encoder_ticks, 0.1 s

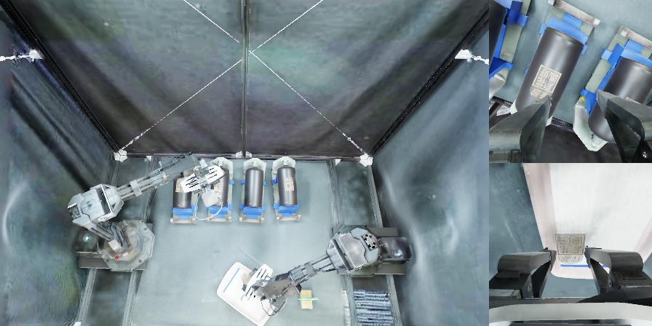R joints 23 23 13 -24 47 -106, -121 -25 27, 20 26 -94, -83 56 -3, 35. L joints 32 1 5 -3 79 94, 189 139 213, 0 -9 -100, -45 89 -8, 47. Camera -227 -1 1260, 45 0 -89, 2 -100 1
2310,2312,2192,1778,2579,837,35,2410,2063,2101,2017,2951,3114,47

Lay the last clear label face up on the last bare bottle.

2264,2194,2215,1760,2628,867,31,2404,1942,2198,2022,2913,2885,48
